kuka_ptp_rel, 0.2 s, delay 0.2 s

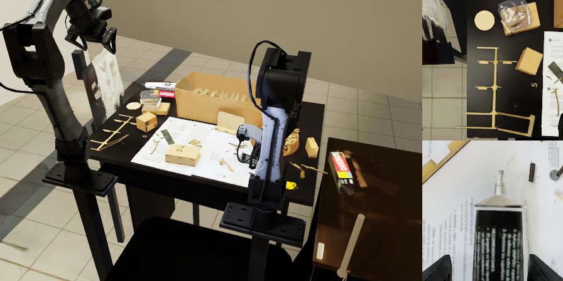R joints 0 90 39 -33 -27 -90, 245 -196 22, 10 46 -88, 99 1 12, 53. L joints 14 77 98 -85 5 12, 271 326 314, 44 1 -90, 2 -100 0, 98. Camera -636 -347 712, 78 26 -57, 32 -95 0

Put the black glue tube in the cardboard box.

R: PTP_REL {A1 -0.06, A2 0.28, A3 -0.10, A4 0.00, A5 0.12, A6 -0.34}
R: GRIP(53.0)
